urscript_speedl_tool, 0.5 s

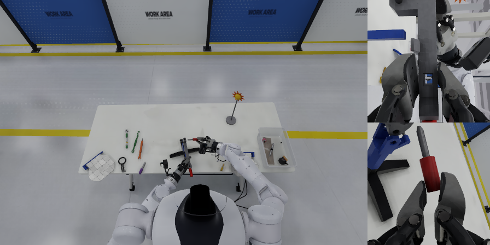R 63 1163 630, -82 28 50, 22 -65 72, 17. L -7 1161 483, 57 5 82, 6 -100 2, 22. Camera 1335, -2 84 55, 100 3 0

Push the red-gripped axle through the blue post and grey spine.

speedl(in_tool([0.000, 0.000, 0.000, 0.00, 0.00, 0.00]), a=5) # right
rq_move(255) # right
speedl(in_tool([0.000, -0.019, 0.001, 0.00, 0.00, 0.00]), a=5) # left
rq_move(255) # left
